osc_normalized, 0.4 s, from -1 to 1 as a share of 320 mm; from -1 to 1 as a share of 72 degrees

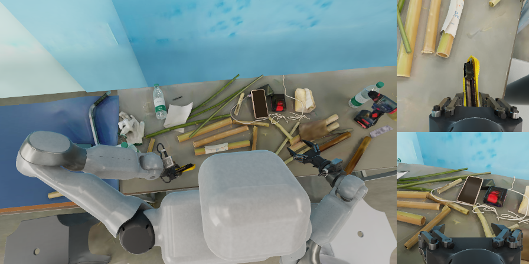R 298 -452 142, 77 31 -56, 37 -93 -2, 89. L 235 122 76, 10 -35 -93, -96 -29 0, 30. Camera 26 40 1198, 34 -2 -94, -9 -100 -1

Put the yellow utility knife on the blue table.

[0.000, 0.000, 0.000, 0.000, 0.000, 0.000, -1.00, 0.001, -0.001, 0.105, 0.000, 0.000, 0.000, 1.00]
